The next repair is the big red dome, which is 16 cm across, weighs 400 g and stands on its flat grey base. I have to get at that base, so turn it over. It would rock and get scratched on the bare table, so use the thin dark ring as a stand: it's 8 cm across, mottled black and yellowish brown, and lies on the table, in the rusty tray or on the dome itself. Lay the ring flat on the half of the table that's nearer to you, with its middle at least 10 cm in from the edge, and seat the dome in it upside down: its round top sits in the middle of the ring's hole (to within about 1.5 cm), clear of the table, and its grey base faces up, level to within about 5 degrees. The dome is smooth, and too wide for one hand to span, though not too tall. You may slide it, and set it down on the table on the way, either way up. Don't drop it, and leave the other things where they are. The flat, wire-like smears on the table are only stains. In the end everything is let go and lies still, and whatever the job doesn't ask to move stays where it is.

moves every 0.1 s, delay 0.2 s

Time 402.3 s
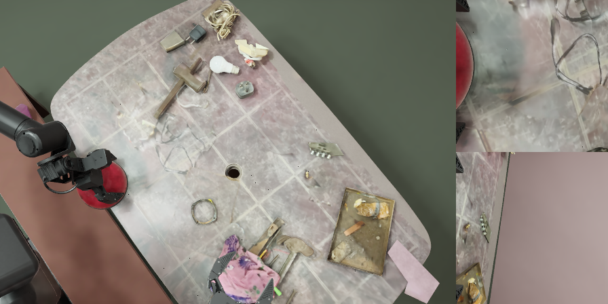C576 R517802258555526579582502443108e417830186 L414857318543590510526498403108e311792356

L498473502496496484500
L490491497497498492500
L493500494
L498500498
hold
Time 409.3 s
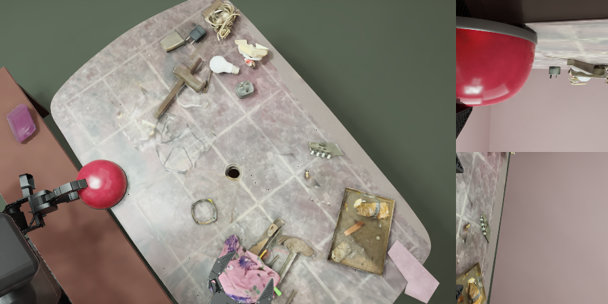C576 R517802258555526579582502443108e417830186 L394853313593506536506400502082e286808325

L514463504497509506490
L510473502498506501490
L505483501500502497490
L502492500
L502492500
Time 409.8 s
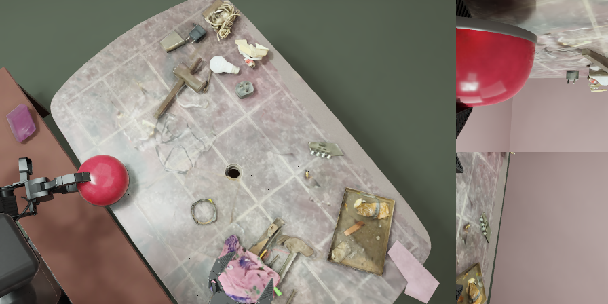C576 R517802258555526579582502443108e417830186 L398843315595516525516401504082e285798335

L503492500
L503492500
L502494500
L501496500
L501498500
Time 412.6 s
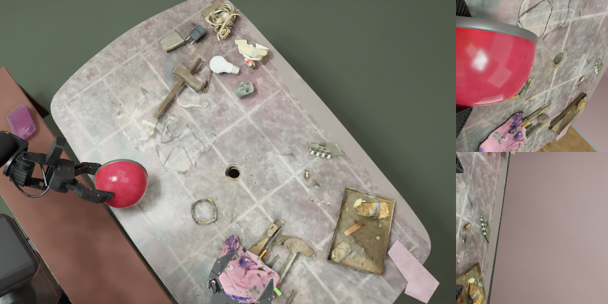C576 R517802258555526579582502443108e417830186 L416837308585551489520448417082e292772354

L520495501515511499490
L520497501515511499490
L521495501515511498490
L521496500515511497490
L522496500515512496490
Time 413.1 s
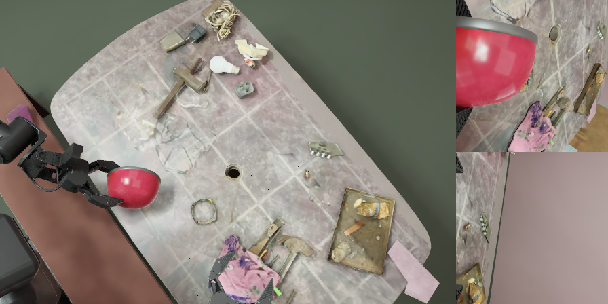C576 R517802258555526579582502443108e417830186 L424836305582555483499473404082e297778356

L522496499514511496490
L523496500514510496490
L522497498514511496490
L522497498515511495490
L522499497515510495490e521519498
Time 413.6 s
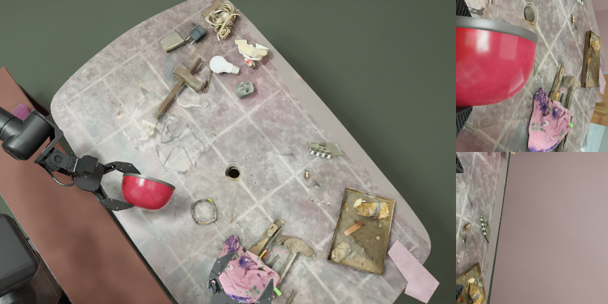C576 R517802258555526579582502443108e417830186 L436836303581555479473504404082e308789357

L521499496514510495490e521518497
L521498496513510494490
L521500496514510493490
L520502495514510493490
L519502494514510494490
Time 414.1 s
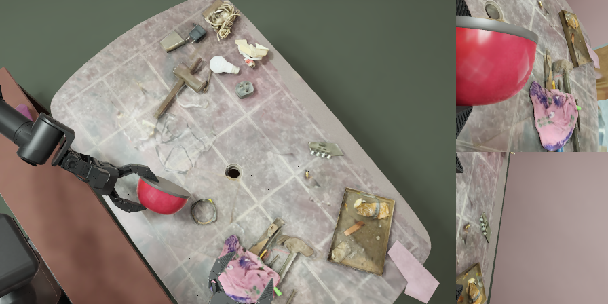C576 R517802258555526579582502443108e417830186 L446835301582553478456534417082e319796356

L519502495514509493490
L519502495514509492490
L518504495514509493490
L518503494515509492490
L517503495515508491490
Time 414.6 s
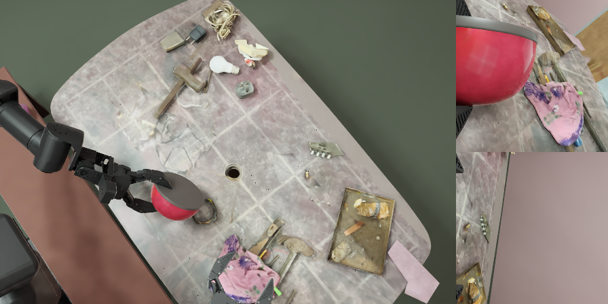C576 R517802258555526579582502443108e417830186 L456836299585548477449560439082e328798357

L515504495514508492490
L515504495515507492490
L515503496515507491490
L513504495515507491490
L512506497515506492490
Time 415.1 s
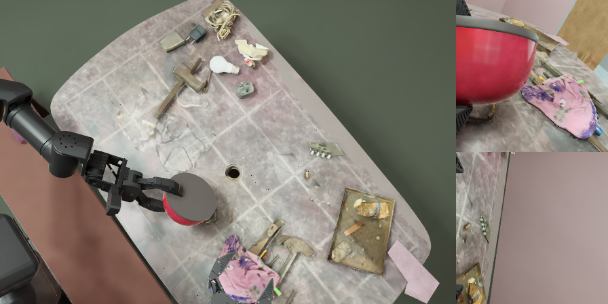C576 R517802258555526579582502443108e417830186 L464837296589540477454582467082e335798357

L507504498508504495490
L506503498507503496490
L508501500510503494490
L508501498510504494490
L507503498510503494490e505504497
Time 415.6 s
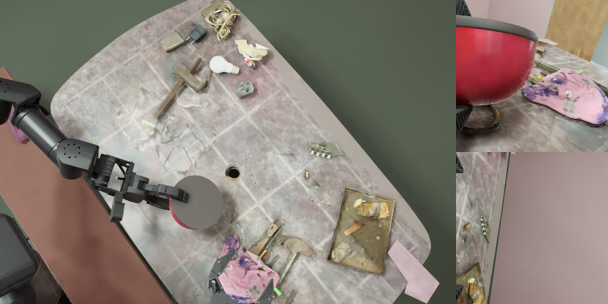C576 R517802258555526579582502443108e417830186 L469839295591535478462592489082e340797357

L508502499510503494490e505505497
L506504497509504495490
L504503499506502496490
L502501500
hold
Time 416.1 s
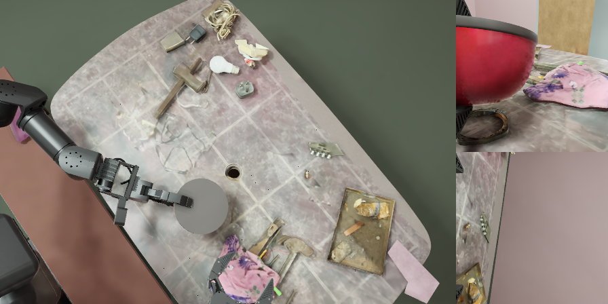C576 R517802258555526579582502443108e417830186 L472840294592531478469595507082e343798356

hold
hold
hold
hold
hold
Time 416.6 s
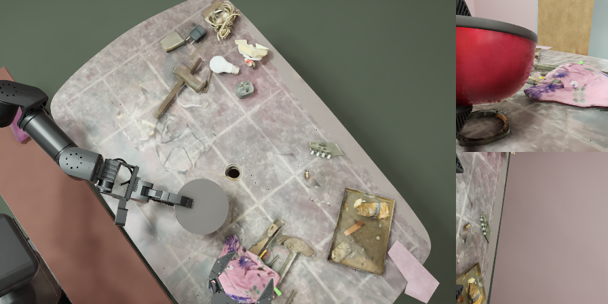C576 R517802258555526579582502443108e417830186 L472840295593530478471595507082e344798356

L509507498
L516513496
L516515496
L513513497
L509510498
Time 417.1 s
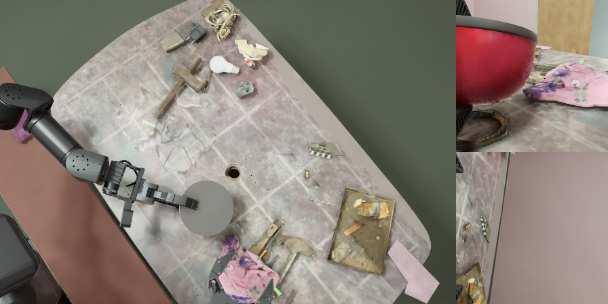C576 R517802258555526579582502443108e417830186 L477844293593530478471595507082e347800354

L504509499
L500509500
L499509500
L500509499
L500509499
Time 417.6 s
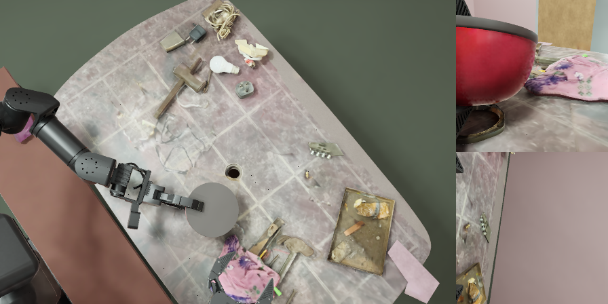C576 R517802258555526579582502443108e417830186 L479848293593530479471595507082e350802352

L499508499
L499506499
L499504499
L498504499
L498504500
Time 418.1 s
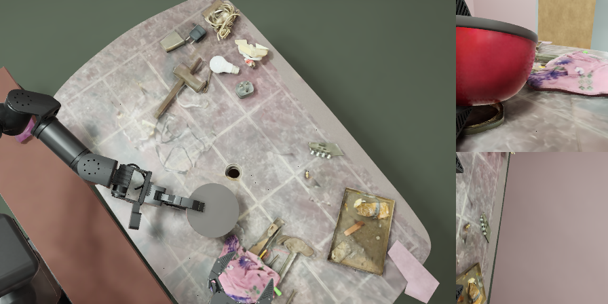C576 R517802258555526579582502443108e417830186 L480850293593529478472596507082e351803351

L498504500
L498504500
L498503500
L498503500
L499503500
L499503500
L499503500
L499502500
L499502500
L499502500
L499502500
L499502500
L499502500
L499502500
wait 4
L499501500500500501514
L498501500500500501506
L496500501500500500507
L497493502
L494493502
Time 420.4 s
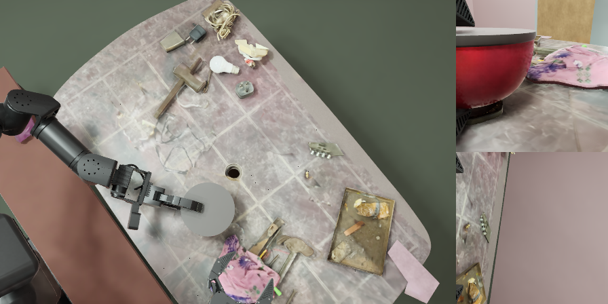C576 R517802258555526579582502443108e417830186 L478852293592531478470595507088e350803352

L493493502
L492492502
L492491502
L489490503
L486491504
